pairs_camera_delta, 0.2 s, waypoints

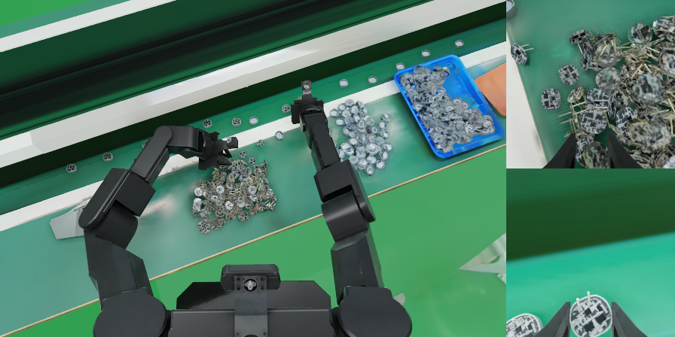R 160 -220 1367, -11 -52 85, 99 -15 4, 28. L -75 -26 1236, 59 28 76, 0 94 -35, 22. Camera 1226, 0 -35 -94

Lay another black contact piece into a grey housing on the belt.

R: position x=+0 y=+0 z=+0 rotation rx=+0.0 ry=-0.1 rz=+0.1 grip=-5 | L: rotation rx=+0.1 ry=-0.1 rz=+0.0 grip=+1
